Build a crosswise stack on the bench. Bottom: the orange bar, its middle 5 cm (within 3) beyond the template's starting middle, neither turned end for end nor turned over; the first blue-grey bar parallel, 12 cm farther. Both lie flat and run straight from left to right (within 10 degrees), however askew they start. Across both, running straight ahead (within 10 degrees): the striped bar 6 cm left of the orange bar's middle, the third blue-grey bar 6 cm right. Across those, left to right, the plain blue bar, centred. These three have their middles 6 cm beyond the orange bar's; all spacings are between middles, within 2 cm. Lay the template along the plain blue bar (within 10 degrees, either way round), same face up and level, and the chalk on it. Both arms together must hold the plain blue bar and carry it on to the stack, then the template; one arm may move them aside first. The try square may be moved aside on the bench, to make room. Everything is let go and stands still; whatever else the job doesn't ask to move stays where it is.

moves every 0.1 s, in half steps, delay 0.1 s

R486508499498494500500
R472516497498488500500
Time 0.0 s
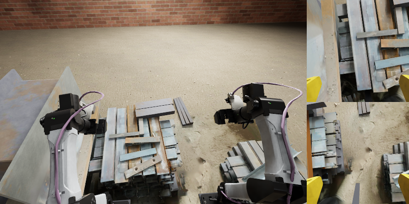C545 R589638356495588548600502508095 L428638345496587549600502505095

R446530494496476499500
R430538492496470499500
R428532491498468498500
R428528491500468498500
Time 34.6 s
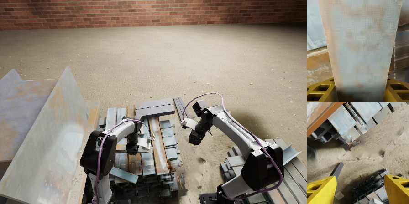C545 R554676353482598508548501588059 L469705347497600491492491401041

L471444468519516493490
L458448450518518493490
L468448462515514495490
L470452464515516495490
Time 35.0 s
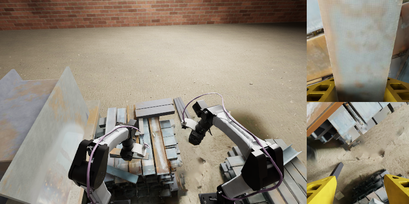C545 R554676353482598508548501588059 L462703337498600493484493402041

L469456460515518495490
L459460444513520494490
L469460460513514496490
L471462458511516496490
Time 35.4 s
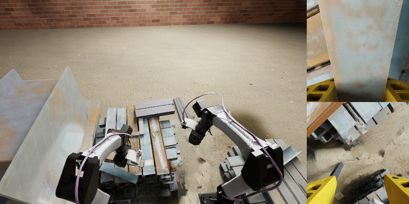C545 R554676353482598508548501588059 L457702329499600495477495403041

L468466454511518498490
L464468449511516498490
L471470458511514498490
L481474472509512497490
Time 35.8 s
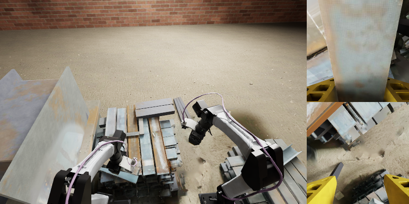C545 R554676353482598508548501588059 L452701321500600496471496404041

L490496490508510499490
L496512499508506499490
L499516506511504498490
L501514516513502498490
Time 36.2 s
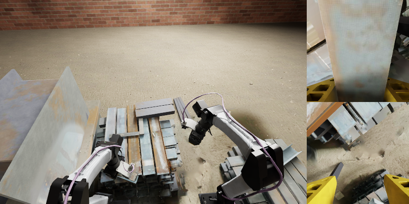C545 R554676353482598508548501588059 L449704316500600495467495406041

L502510523513500498490
L502506525513500498490
L502500523513498498490
L501490518511498498490
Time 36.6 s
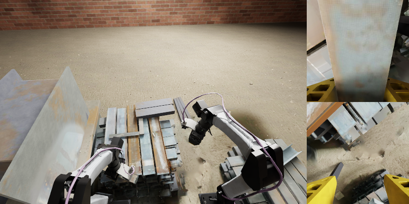C545 R554676353482598508548501588059 L449709316500600495466496406041

L501484518511498498490
L501488516508498499490
L501494514508500499490
L502500513508500499490
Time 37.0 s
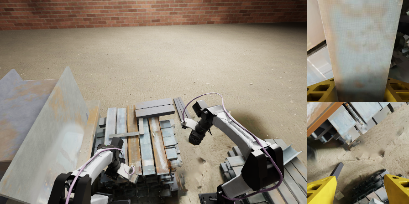C545 R554676353482598508548501588059 L449710317500600497466497406041

L502502513508500499490
L501498514508500499490
L501498514508500499490
L502498513508500499490
L502498513508500499490
L502498513506500499490
L502498511506500499490
L502498511506500499490
L502498511506500499490
L502498511506500499490
L502498511506500499520
L502498511506500499520
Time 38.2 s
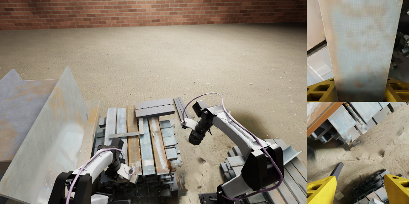C545 R554676353482598508548501588059 L449711317500600497466497406041

L502498511506500499517
hold
L499496496
L499496496
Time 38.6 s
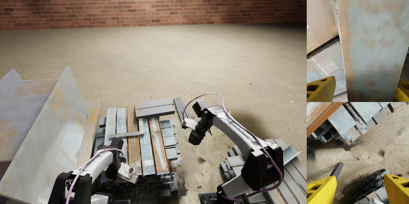C545 R554676353482598508548501588059 L450711319500600501466501406059

L499484496
L499470496
L499442496
L501418496
L499426494
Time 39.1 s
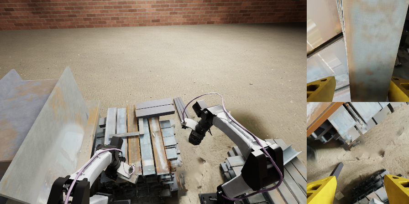C545 R554676353482598508548501588059 L450706320501600503466503406059

L500442490494498501500
L502472490488490500500
L506486501488482500500
L514492525490466498500
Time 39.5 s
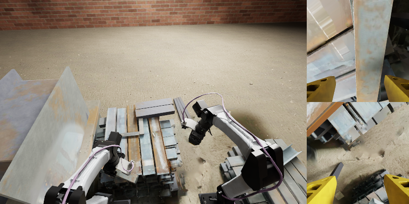C545 R554676353482598509548501588059 L450698321501600504467504406059

L521494542492454497500
L527494556495446495500
L528492562497442493500
L531494566499440492500
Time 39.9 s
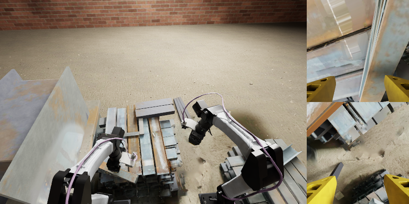C545 R554676353482598509548501588059 L452698327500600500486501401059

L533494567500438490500
L535496567500438490500
L535496567500438490500
L535496567500438490500
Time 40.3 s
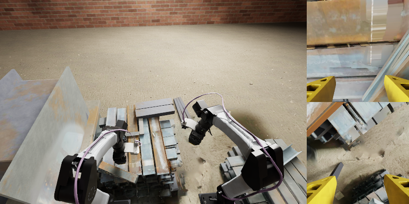C545 R554676353482598509548501588059 L456698338503600502514501401059

L535496567499438492500
L535496567499438492500
L535498567501438492500
L533498565501438492500
